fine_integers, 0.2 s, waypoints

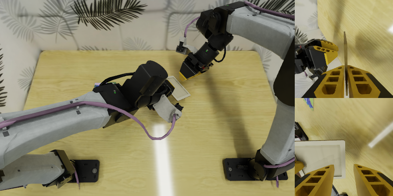R 309 -90 90, -37 52 -77, 47 -61 -64, 32. L 244 -20 127, 44 -61 -66, -39 54 -75, 4. Camera 9 53 633, 37 -1 -93, -1 -100 1
30867,-8994,8970,-23399,-7808,2619,3245,24350,-2028,12658,-8153,25221,-11354,355

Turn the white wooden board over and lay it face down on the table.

31937,-11323,11286,-23811,-8072,2508,3282,24464,-2023,12852,-10032,24948,-11713,0
